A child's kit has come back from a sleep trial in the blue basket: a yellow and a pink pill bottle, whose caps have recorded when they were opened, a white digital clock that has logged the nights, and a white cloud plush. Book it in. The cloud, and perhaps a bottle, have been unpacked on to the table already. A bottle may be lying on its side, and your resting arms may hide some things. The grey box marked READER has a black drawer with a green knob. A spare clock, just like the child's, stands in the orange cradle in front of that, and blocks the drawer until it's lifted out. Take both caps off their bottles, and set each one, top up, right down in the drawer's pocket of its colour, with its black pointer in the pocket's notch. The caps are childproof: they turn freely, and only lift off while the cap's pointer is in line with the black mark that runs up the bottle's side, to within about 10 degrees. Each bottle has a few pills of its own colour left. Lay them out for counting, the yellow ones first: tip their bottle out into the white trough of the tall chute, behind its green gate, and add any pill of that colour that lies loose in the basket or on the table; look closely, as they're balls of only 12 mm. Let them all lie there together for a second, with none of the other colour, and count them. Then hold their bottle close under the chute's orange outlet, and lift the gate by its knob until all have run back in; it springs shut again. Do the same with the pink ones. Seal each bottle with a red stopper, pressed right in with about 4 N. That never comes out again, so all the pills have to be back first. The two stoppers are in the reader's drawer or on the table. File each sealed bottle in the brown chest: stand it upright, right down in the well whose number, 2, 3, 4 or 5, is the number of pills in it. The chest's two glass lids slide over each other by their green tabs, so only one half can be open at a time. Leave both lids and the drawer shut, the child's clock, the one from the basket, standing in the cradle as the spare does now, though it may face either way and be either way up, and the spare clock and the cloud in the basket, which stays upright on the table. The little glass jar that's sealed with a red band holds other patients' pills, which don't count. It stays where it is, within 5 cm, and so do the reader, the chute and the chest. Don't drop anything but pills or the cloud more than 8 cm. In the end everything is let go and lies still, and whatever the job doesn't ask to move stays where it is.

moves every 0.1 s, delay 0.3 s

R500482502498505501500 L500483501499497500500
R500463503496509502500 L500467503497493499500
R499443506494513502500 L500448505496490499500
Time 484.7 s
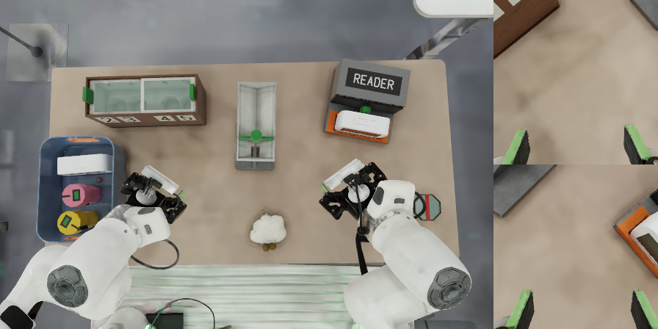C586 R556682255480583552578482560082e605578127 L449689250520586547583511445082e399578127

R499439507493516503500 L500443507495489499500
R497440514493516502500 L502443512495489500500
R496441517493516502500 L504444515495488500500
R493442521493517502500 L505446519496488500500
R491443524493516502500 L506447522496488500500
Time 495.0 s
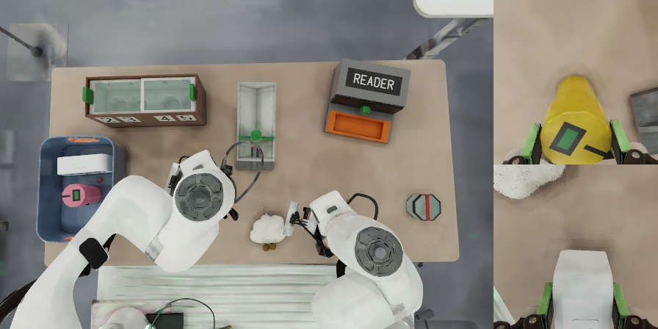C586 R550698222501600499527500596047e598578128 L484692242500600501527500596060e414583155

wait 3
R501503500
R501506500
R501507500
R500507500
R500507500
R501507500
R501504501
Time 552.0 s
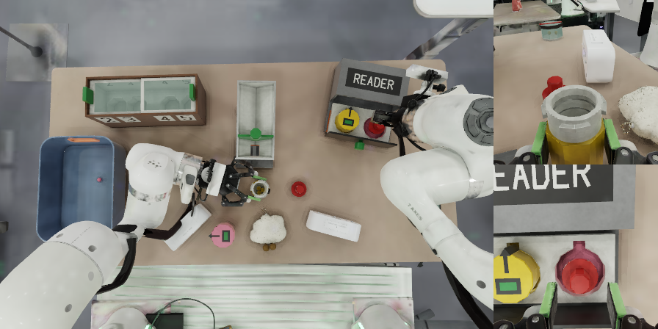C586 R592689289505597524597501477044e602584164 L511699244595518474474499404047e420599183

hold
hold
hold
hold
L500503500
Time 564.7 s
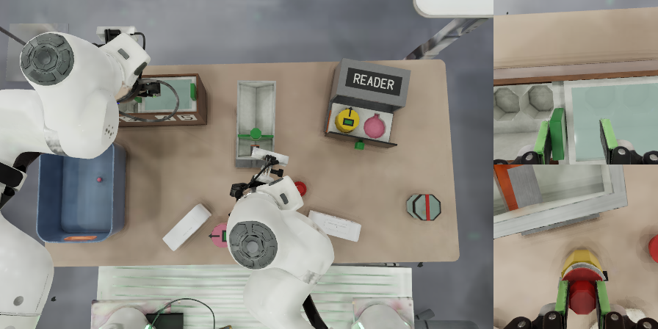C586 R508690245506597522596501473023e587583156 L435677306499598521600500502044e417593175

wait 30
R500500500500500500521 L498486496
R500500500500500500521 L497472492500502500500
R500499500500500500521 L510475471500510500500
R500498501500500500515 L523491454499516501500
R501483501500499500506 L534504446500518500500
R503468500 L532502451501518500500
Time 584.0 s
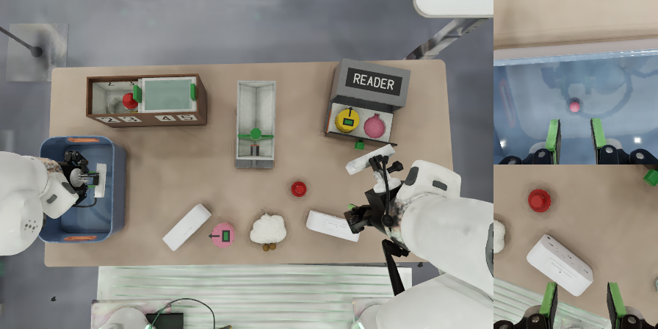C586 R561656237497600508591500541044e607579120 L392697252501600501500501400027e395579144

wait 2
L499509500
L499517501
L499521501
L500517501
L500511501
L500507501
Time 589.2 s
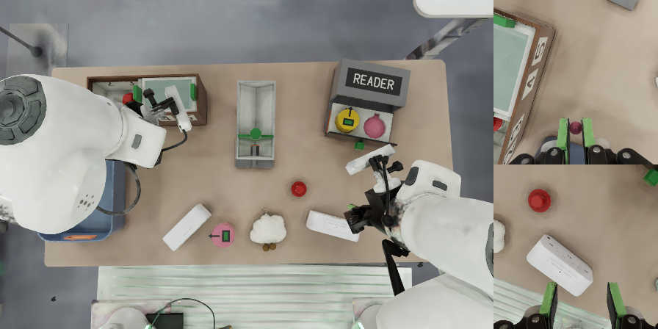C586 R561656237497600508591500541044e607579120 L455655274509599509543505410011e410582154

L559495521501490497490
L560496520501490497490
L560498520500490496490
L552505519500491497490
L544512517500493498490
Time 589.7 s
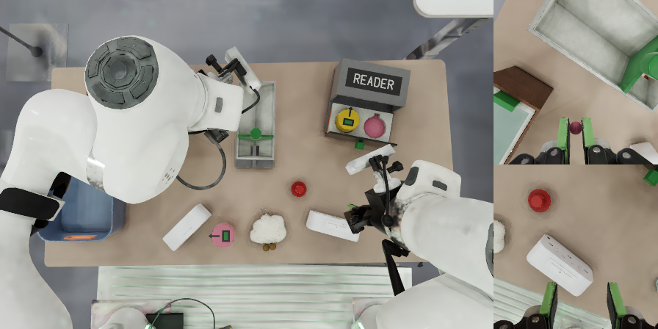C586 R561656237497600508591500541044e607579120 L486652285512598513561503421011e423591169

L525521508500496498490
L509527503
L499517501
L501503499
L502495498
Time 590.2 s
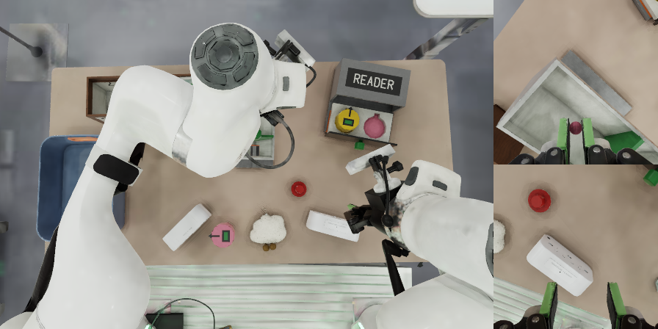C586 R561656237497600508591500541044e607579120 L507659293514598515570501429011e436605180

L500498499
hold
hold
hold
R480505495499491499500 L500499500500500500515
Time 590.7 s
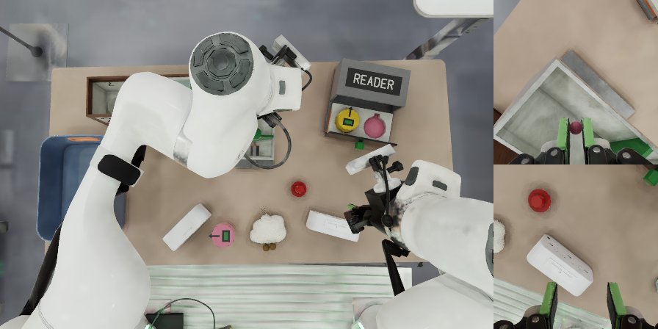C586 R561656237497600508591500541044e606578120 L507662293515598515570500429011e435604180

R460509489499483499500 L500499500500500500515
R443513486499479498509 L500499500500500500515
R444513487499477498509 L500499499500500500507
R443514487499476498513 L499482498
R442514487499476498505 L497465498
R442513486499476498510 L482461486501505495508
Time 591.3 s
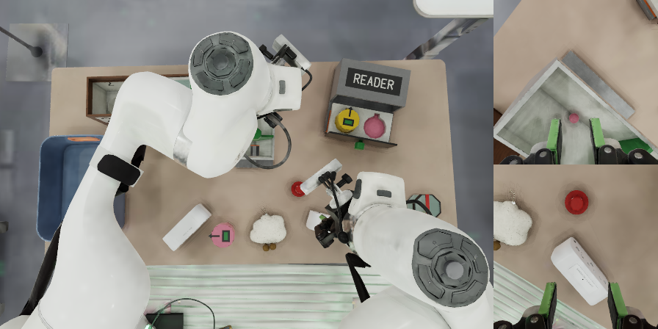C586 R544660231497600506577498564049e604578124 L507662293515598515570500429026e435603179

R468507493499487499505 L481481485501506495508
R468507494499487499505 L469487475502508491505
R457509490499479499506 L464483467504512488508
R435515483499476498505 L451479458504514485509
R440516488499477498510 L447482456505514485515
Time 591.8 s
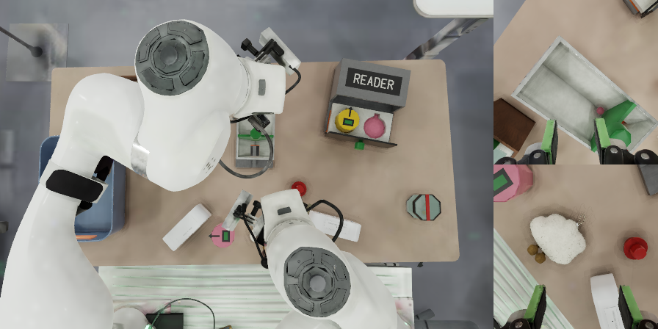C586 R518667225498600503547498588064e597578136 L501648288522596515565497424033e427595172

R446513491499477499507 L454484459506514485508
R461520492499484499506 L455484460507513485514
R478528495499491499500 L452482459508513485508
R494519501500496500500 L451482459509512485514
R498504501 L453482458509512485509
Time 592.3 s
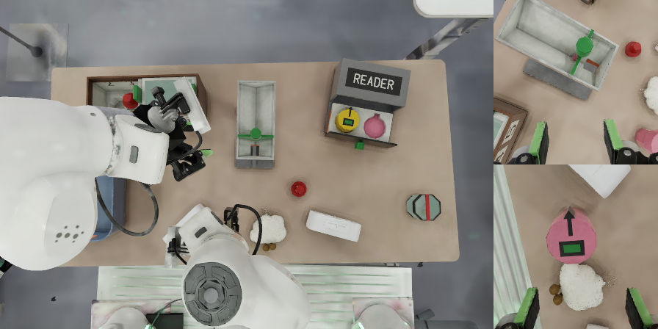C586 R489675217500600500506500600074e585581148 L477637267550586515542491410051e404579144

R501495499 L457483462508511487513
R501498499 L461485466508510488507
L480493482504505494505
L496500495
L506502502
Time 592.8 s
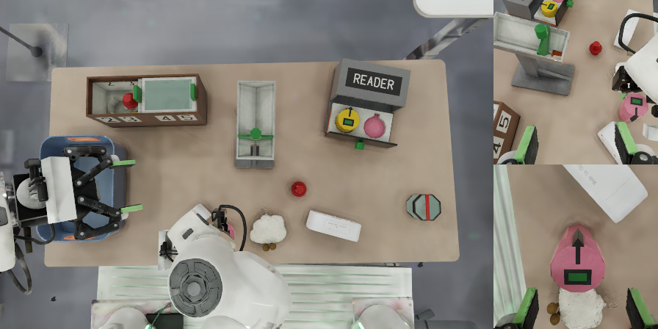C586 R485681216500600500500500600075e582583152 L452626246573567514520499402071e386580119

L502501503
L498500500
hold
hold
hold
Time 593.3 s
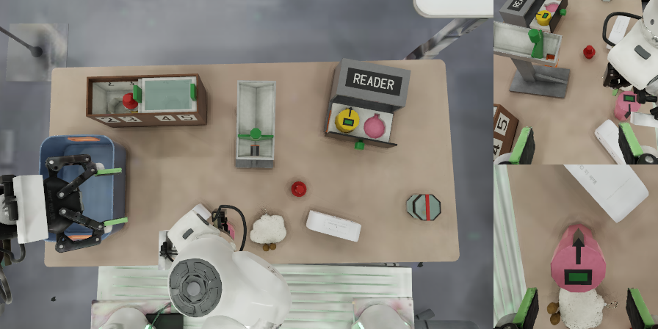C586 R485681216500600500500500600075e582583152 L449625244576564513517500401074e383581115

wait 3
R499509498
R497517497
R496520497
R497510499
R500506500
R501507500
R500510500
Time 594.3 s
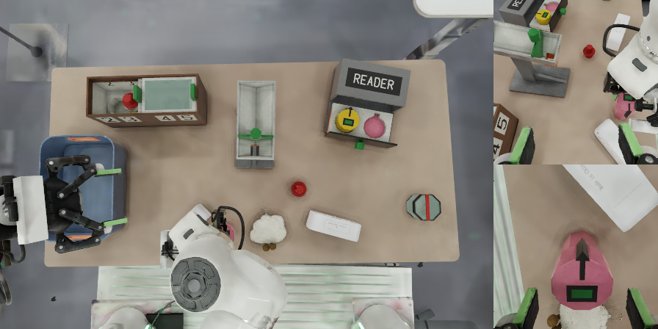C586 R484687215500600500500500600075e580584154 L449625243576564513517500401074e383581115

R499509500
R500507500
R500507500
R500507500
R500505500
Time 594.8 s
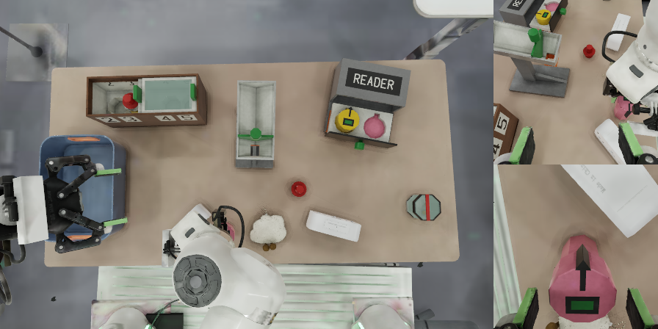C586 R484691215500600500500500600075e580585155 L449625243576564513517500401074e383581115

R500502500500501500460
R500501500500501500460
R500501500500500500460
R500500500500500500460
R500501500500500500460
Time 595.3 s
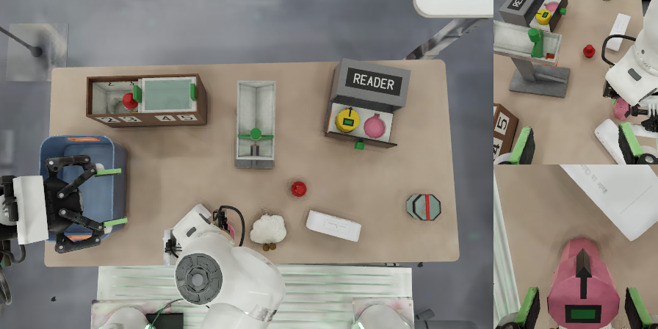C586 R484693215500600500501500600068e579585155 L449625243576564513517500401074e383581115

R500501500500500500460
R500485501500501501460
R500470503500502501490
R501452509498509505490
R501446514496516509490
